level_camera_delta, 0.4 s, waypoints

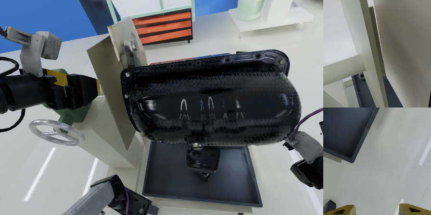R 319 524 132, 6 95 30, 92 -17 36, 29. L -235 189 265, 34 54 77, 91 1 -41, 94. Camera 1031, -16 76 63, 98 20 0

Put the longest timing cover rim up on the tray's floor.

R400608520501444482499
